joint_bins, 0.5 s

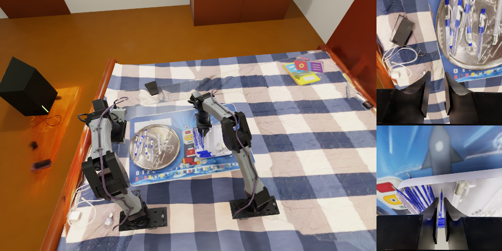R joints 22 141 118 -68 0 27, 401 -71 14, -2 0 -100, -10 -100 0, 8. L joints 16 97 83 -60 8 26, 331 336 145, 30 -6 -95, -18 -98 1, 24. Camera -142 41 981, 53 -3 -85, -9 -100 -2

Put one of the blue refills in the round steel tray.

128 126 124 130 128 129 0 128 127 129 129 129 128 71
